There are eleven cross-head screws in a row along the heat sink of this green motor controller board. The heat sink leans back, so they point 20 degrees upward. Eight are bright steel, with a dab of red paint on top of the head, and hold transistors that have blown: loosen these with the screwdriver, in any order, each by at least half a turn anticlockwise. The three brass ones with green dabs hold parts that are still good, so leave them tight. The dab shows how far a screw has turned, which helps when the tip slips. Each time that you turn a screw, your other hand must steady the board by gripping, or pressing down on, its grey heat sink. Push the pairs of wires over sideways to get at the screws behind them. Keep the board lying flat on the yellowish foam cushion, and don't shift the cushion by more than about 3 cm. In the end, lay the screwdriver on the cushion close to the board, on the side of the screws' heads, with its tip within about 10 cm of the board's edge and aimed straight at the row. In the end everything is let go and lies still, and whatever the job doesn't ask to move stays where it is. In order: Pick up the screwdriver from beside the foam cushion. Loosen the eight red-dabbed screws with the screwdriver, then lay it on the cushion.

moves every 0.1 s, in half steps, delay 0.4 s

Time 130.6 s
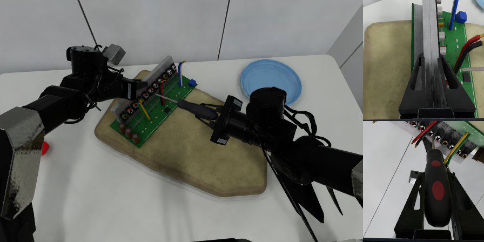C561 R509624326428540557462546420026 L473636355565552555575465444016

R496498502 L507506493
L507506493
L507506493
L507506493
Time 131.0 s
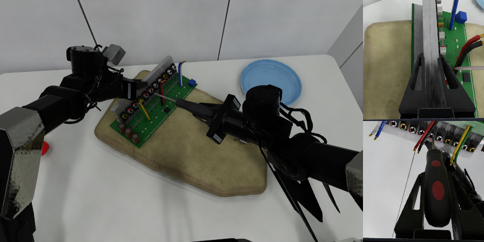C561 R508625327428541557452529418026 L473636355565552555575465444016

L507506493
L507506493
L507506493
L507506493
L507506493
L507506493
L507506493
R498500504 L507506493
R497500508 L507506493
R493504509 L505506492
R489506509 L507506493
R485508511 L507506493
R485508513 L507506493
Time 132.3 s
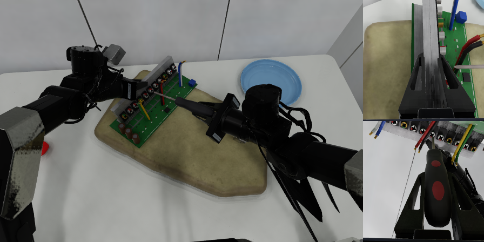C561 R507624328428540557451530418026 L473636355565552555575465444016

R489506507535482473490 L507506493
R493504505569466446490 L507506493
R493504505582462437490 L507506493
R494506503582462437490 L507506493
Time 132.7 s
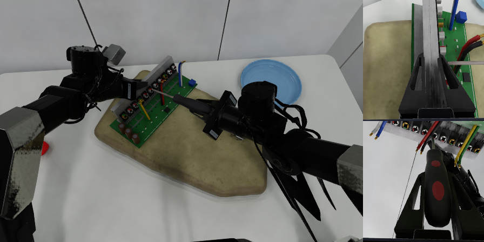C561 R506625330428540557451530418026 L473636355565552555575465444016

R494506503582462437490 L507506493
R496508504582462437490 L507506493
R496508504582462437490 L507506493
R498510504582464437490 L507506493
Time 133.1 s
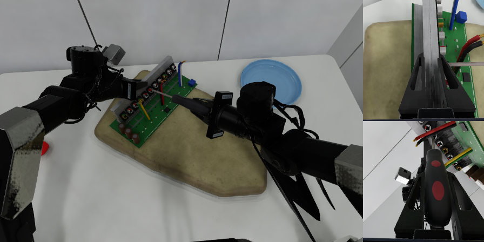C561 R506624330429538559490578438026 L473636355565552555575466444016

R498510504582462437490 L507506493
R498510504582462437490 L507506493
R498512504580462437490 L507506493
R498512504580462437490 L507506493
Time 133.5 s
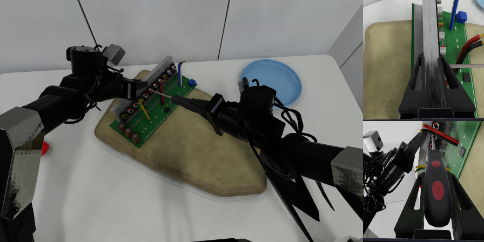C561 R505624330428534561542591499026 L473636355565552555575466444016

R498512502580462437490 L507506493
R502510498578462437490 L507506493
R502506500580462437490 L507506493
R504506500580462437490 L507506493
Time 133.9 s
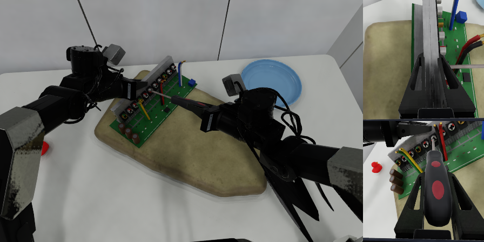C561 R504624330426530560566544561026 L473636355565552555575466444016

R504506500580462437490 L507506493
R504506502580464437490 L507506493
R504504504580464437490 L507506493
R505502507580464437490 L507506493
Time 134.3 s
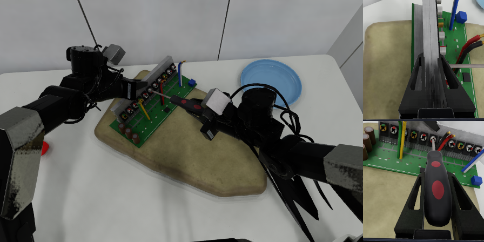C561 R503624330422529556547469582026 L473636355565552555575466444016

R505500507582464437490 L507506493
R503500506582464437490 L507506493
R503498506584464438490 L507506493
R503496506584464438490 L507506493
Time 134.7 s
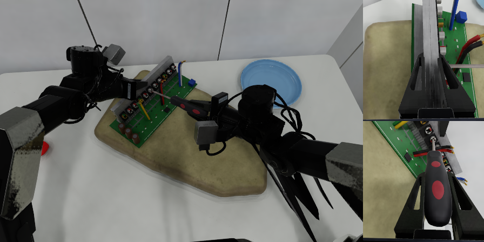C561 R503625329421533552498414551026 L473636355565552555575466444016

R501494506584462438490 L507506493
R499492506582464439490 L507506493
R508488499547480466490 L507506493
R519484492515496493490 L507506493
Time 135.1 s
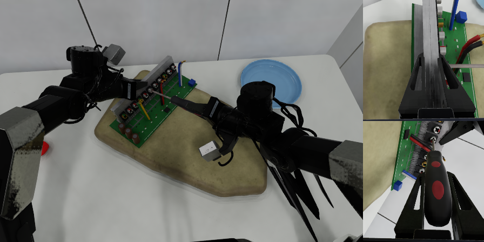C561 R504626329423538550449415487026 L473636355565552555575466444016

R526482484491508511490 L507506493
R528476481478512520490 L505506492
R512480479480510518490 L498508496
R496496478485506511490 L498506496
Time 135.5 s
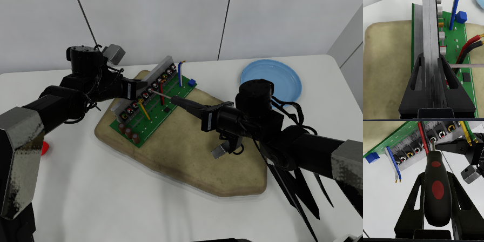C561 R505627330425541552434450444026 L473636355565552555575466443016

R488506477489504507490 L498506496
R486502479491502505490 L498506496
R488500481491502505490 L498506496
R493502485494502503490 L498506496
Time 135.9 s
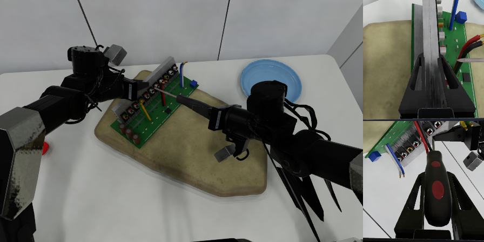C561 R508623327425538553436437455026 L474636355566552554574465442016

R497502490463516527490 L498506496
R501502494431532552490 L498506496
R500502496420538561490 L498506496
R500502496418536563490 L500506496
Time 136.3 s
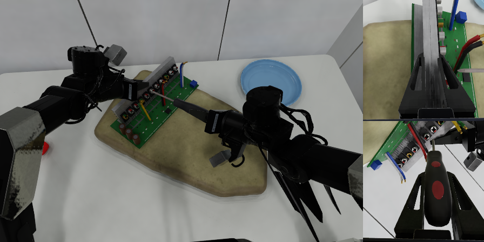C561 R506623324424538553438432460026 L474636355566552554574465442016

R500504496418536563490 L500506496
R502506496418536561490 L498504496
R502508496418536561490 L498504496
R500506496420536561490 L498504496
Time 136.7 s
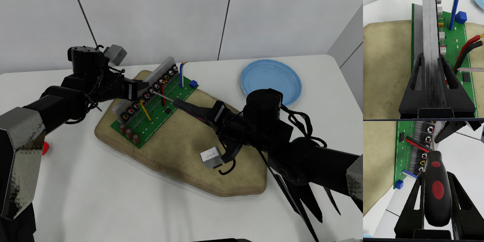C561 R505622324423536553465407512026 L474636355566552554574465442016

R500506496420536561490 L498506496
R502506496418538561490 L500506496
R500508496418538561490 L500506496
R498506496418536561490 L498504496
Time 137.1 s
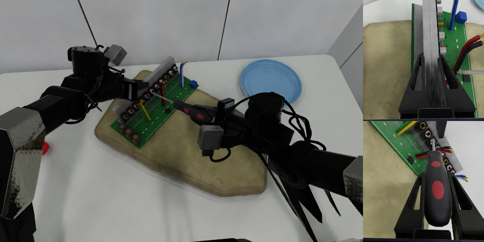C561 R505622324422531554518428567026 L474636355566552554574465443016

R499504494420536561490 L498504496
R500504496420536559490 L500506496
R499502494420536561490 L500504496
R500502496418538561490 L498504496
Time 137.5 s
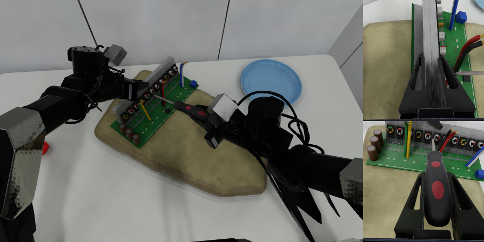C561 R506622324424529558559494580026 L474636355566552554574465443016

R498500496420536561490 L498504496
R498498496420536561490 L498506496
R500498496420538563490 L498506496
R500496496420538561490 L498506496
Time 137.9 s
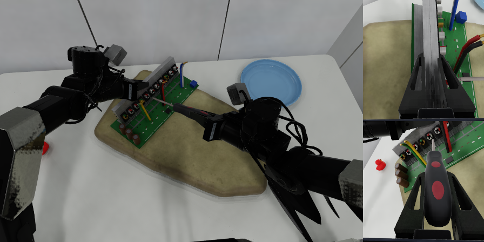C561 R506623324427532561564563544026 L474636355566552554574465443016

R498496496420536561490 L498504496
R498496498420538561490 L500506496
R498498498420538563490 L498506496
R500498498420536561490 L498506496
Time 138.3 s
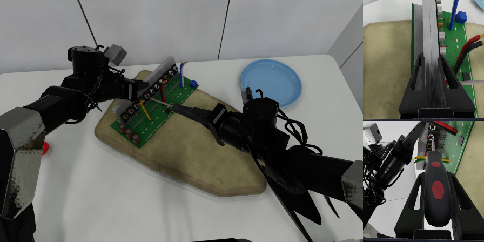C561 R506624324429535561530593480026 L474636355566552554574465443016

R496500502444526543490 L498504496
R492502503468514525490 L498504496
R491504505472512519490 L498506496
R493506505472512521490 L500504496
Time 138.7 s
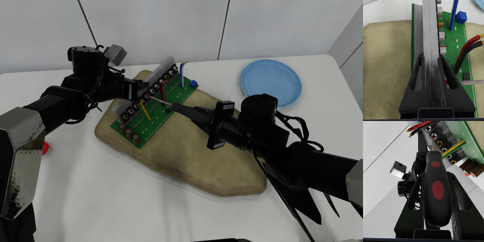C561 R506624324430539559477566429026 L474636355566552554574465443016

R496504502483506512490 L498504496
R498502500494502503490 L500506496
L498506496
L498504496
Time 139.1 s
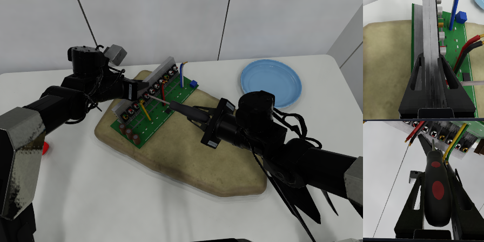C561 R504624324429540558456538419026 L474636355566552554574465443016

L500504496
L500506496
L498504496
L498504496
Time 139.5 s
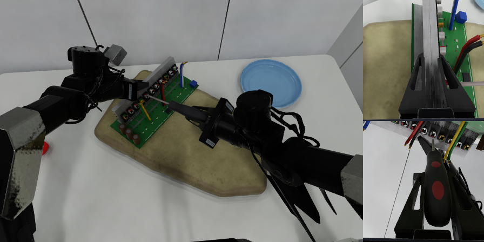C561 R504624324428540557453533418026 L474636355566552554574465443016

L498506496
L498506496
L500504496
L498504496
L498506496
R504506500 L498504496
R508514501 L500504496
R504514504 L498506496
R497516506 L498506496
R491510507 L500506496
R489510509 L500506496
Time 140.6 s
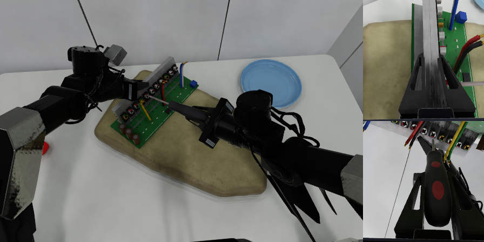C561 R504624324428540557453533418026 L474636355566552554574465443016

R489508509537484473490 L498504496
R491508509573468447490 L500504496
R495508510586466438490 L503506494
R497508508586468438490 L505506494
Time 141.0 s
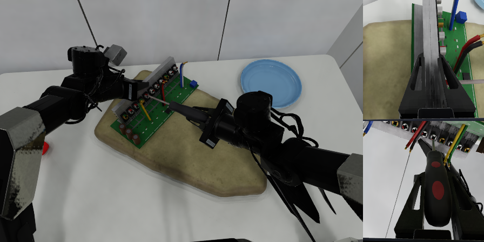C561 R504625325428540557453532418026 L474636355566552554574465443016

R497508508586468438490 L505504494
R497508508586468438490 L505504494
R499508508586468438490 L505504494
R499508510586468438490 L505504494
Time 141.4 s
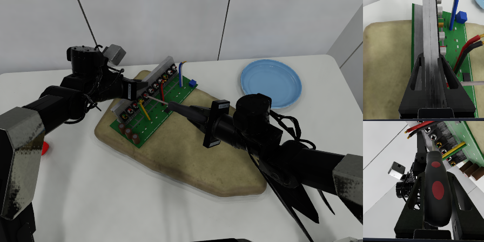C561 R504625325429536560490580440026 L473636355566552555575465443016

R499508508586468438490 L505506494
R497508506584466438490 L505506494
R495508506584464438490 L505504494
R497508506584464438490 L505504494
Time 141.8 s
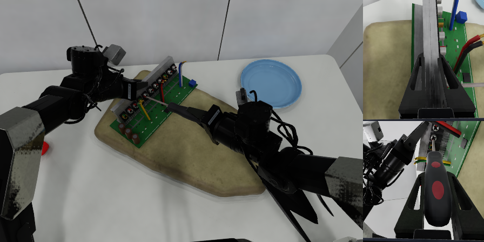C561 R503625325428530563540592503026 L473636355565552555575465443016

R497510506584466438490 L505504492
R497510506584466438490 L507506493
R499510506584466438490 L507504495
R499510506584466438490 L507504493
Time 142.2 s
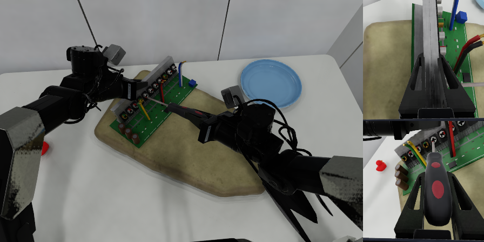C561 R503625325424524560564543564026 L473636355565552555575465443016

R499508508582466437490 L505504492
R499506510584466438490 L505504494
R499506510584468438490 L507504495
R499504510586468438490 L507504493
